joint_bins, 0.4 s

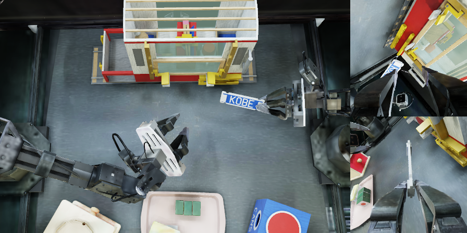R joints -62 -21 79 -69 -57 67, 109 -209 131, 10 95 -31, 79 -26 -56, 9. L joints -17 14 16 69 67 110, 55 0 167, 77 -41 -49, 64 47 61, 38. Camera -147 20 976, 26 -1 -96, -2 -100 0

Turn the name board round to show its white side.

212 110 113 203 198 177 0 117 156 127 167 164 123 161
